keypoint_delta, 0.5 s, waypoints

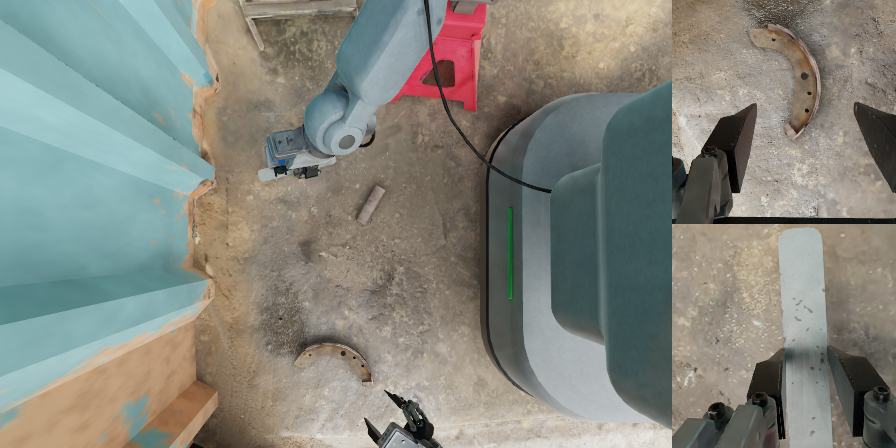R -90 1022 178, -30 95 -6, -25 -2 97, 27. L 74 887 -279, -46 82 33, 58 0 82, 60. Camera 1074, 0 100 6, 100 0 0

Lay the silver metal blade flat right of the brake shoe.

R572497344500498510506499455 L500500500503500503497500496
